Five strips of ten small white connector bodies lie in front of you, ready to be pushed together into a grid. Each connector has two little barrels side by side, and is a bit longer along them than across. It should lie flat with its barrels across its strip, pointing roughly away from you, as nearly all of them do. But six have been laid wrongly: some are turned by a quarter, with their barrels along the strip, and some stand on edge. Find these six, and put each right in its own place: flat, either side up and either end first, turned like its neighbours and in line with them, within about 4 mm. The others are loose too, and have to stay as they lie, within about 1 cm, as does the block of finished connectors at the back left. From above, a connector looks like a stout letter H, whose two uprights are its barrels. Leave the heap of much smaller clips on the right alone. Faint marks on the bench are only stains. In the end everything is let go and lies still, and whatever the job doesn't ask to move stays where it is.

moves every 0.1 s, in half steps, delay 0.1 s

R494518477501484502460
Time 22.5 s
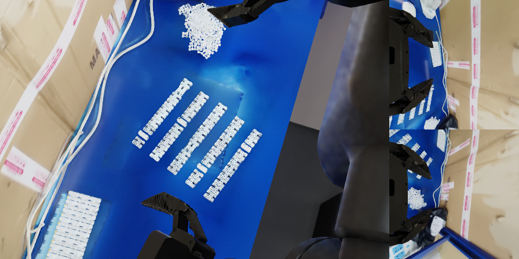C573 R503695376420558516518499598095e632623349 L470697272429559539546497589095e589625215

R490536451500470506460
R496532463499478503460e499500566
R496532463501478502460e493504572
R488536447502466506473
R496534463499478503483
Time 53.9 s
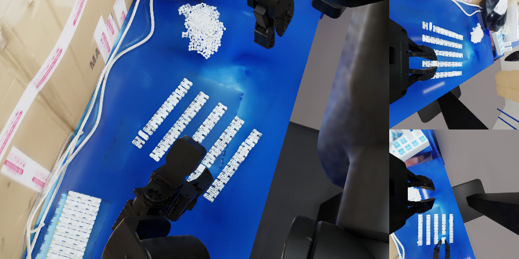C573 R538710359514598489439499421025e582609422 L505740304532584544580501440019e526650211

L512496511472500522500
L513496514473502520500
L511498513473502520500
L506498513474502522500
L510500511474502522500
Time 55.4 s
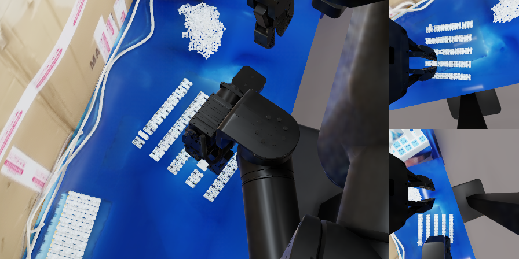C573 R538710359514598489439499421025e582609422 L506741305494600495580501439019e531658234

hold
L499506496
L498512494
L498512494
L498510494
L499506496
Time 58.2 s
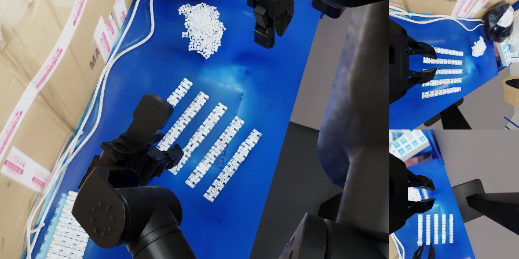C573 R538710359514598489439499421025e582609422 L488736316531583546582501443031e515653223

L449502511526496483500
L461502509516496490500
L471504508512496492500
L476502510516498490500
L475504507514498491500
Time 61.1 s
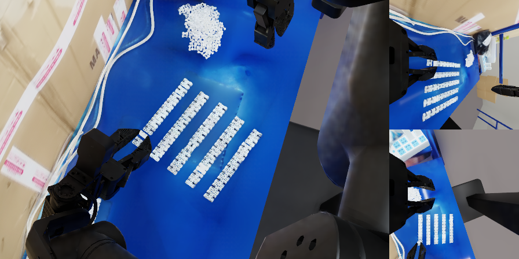C573 R538710359514598489439499421025e582609422 L475741321543561567584500446020e500651240

L500472500
L501482502488500508500
L501494502474502517500e518500447
L507492508472504522500e514498461
L510496505470506523500
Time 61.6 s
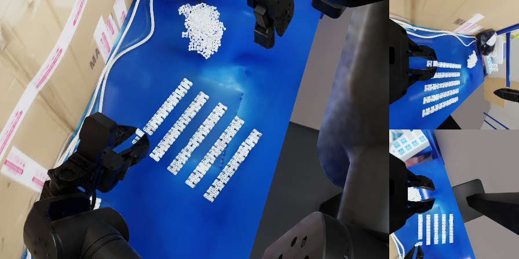C573 R538710359514598489439499421025e582609422 L474738321537573558584500446020e504652232

L511494509473504520500
L510496509473504520500
L510498509471504520500
L509496514471504520500
L507496514473504520500
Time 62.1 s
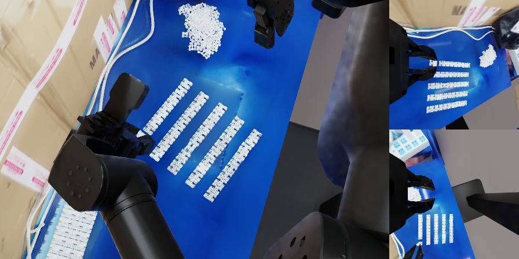C573 R538710359514598489439499421025e582609422 L475740320520594529583500444020e506653234

L509498514473504520500
L508500510471504520500
L508500512471504520500
L505502509471504520500
L506504506471504520500
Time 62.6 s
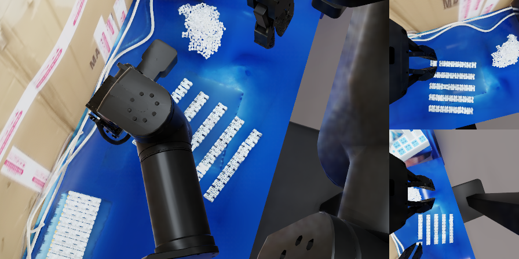C573 R538710359514598489439499421025e582609422 L476740321503600505581501442019e505653246

L504504505470504523500
L504506505470504523500e493486578
L504504505478504516500e492484562
L497500503483504512500
L496500499492500507500
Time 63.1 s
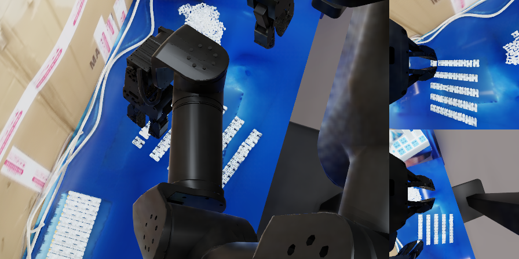C573 R538710359514598489439499421025e582609422 L476741322485597482580501439019e505651262

hold
hold
hold
L497506497
L494512496
L498512494
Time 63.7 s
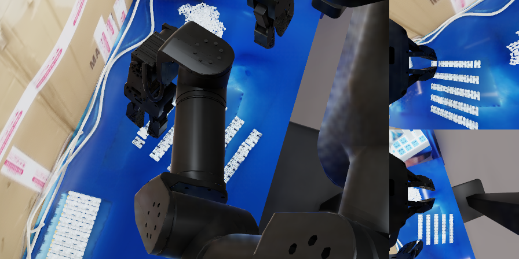C573 R538710359514598489439499421025e582609422 L475742322482596479580502439019e505651264

L501510496
L501506497
hold
L502500499499500498514
L502500499499500498512
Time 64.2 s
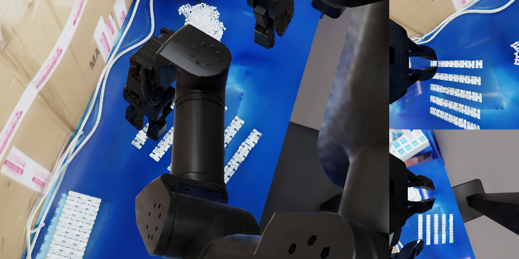C573 R538710359514598489439499421025e582609422 L475743321483596479580501439021e505651264

L500500500500500500509
hold
hold
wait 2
L500486500
L500474500
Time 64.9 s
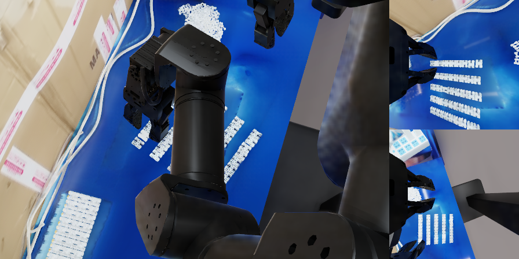C573 R538710359514598489439499421025e582609422 L476742321484596479580500440030e505651262

L526474495514500491500e477500451
L554478486525500481500e482508411
L539486485517502488500
L549494488519500487500
L559496486524500483500
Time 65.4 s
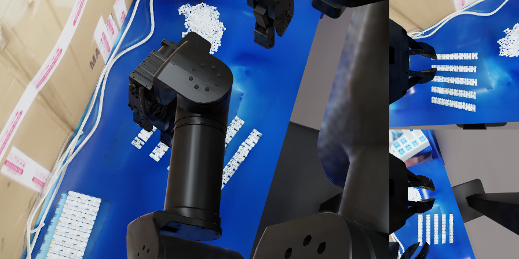C573 R538710359514598489439499421025e582609422 L483738319492599492580501440030e503652250

L552498480518500483500
L542500488516500486500
L535502492515500489500
L532504487511500490500
L527500493510500492500
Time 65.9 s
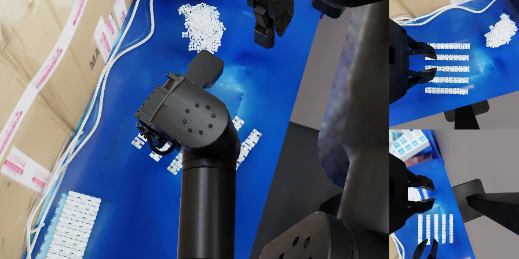C573 R538710359514598489439499421025e582609422 L495738315505600508580501439030e508654235

L521500493508500493500
L520500495506500494500
L513500495505500496500
L508506499
L503512501
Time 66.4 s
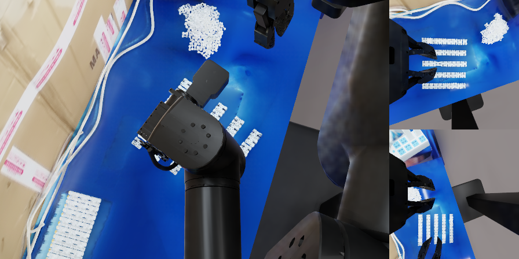C573 R538710359514598489439499421025e582609422 L498739314509599513580501440030e510654230

L503514501
L503508501
L503502501
hold
hold
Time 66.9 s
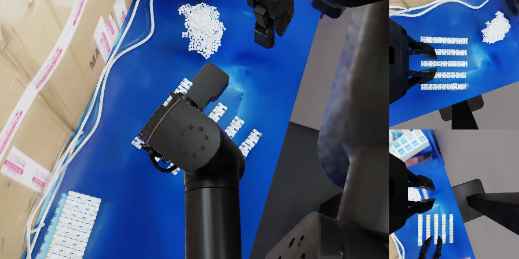C573 R538710359514598489439499421025e582609422 L498741314509599513580501440030e511654230

hold
L503512503
L505524502
L504522501
L502514499
L501504502500500500481
L502502499500500500481
